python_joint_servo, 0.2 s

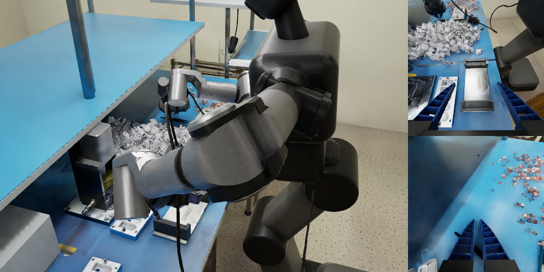R joints -37 -18 16 -83 18 96 -8, 487 -336 11, 35 -61 -71, -89 -45 -5, 13. L joints -21 104 -47 -111 -29 -54 23, 238 240 111, -5 -74 -67, -100 7 0, 102. Camera -49 917 755, 26 -81 -54, -95 -30 0
right.servo_j([-0.645, -0.309, 0.282, -1.443, 0.322, 1.681, -0.139])
right.gripper.move(0.013)
left.servo_j([-0.361, 1.812, -0.814, -1.934, -0.509, -0.936, 0.400])
left.gripper.move(0.102)

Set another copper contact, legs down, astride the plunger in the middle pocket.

right.gripper.move(0.001)
